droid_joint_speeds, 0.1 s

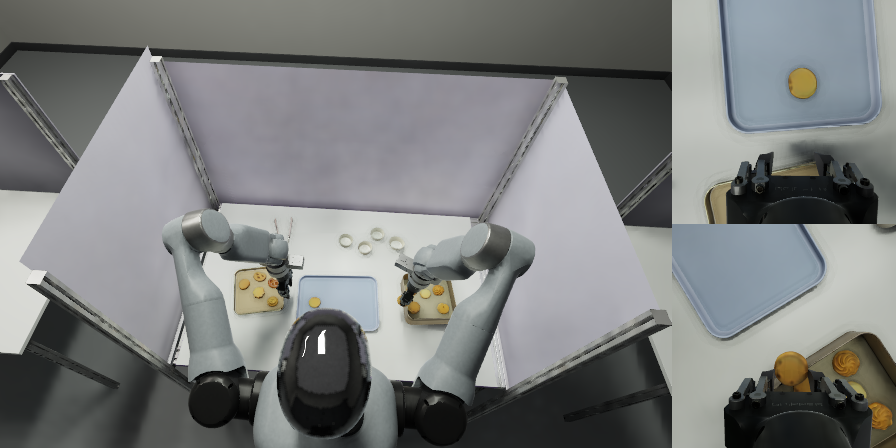R joints -125 -71 39 101 100 -17 -17, 427 -240 89, 2 9 -100, 88 -48 -2, 40. L joints 135 69 -48 -93 -72 15 27, 448 179 56, -1 -10 -100, -100 4 1, 50. Camera -142 -19 1387, 56 3 -83, 6 -100 1

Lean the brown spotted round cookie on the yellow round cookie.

[-0.14, 0.00, 0.34, -0.02, -0.21, -0.07, 0.04, 0.64, -0.01, -0.22, 0.19, 0.17, 0.30, -0.44, 0.21, 0.50]
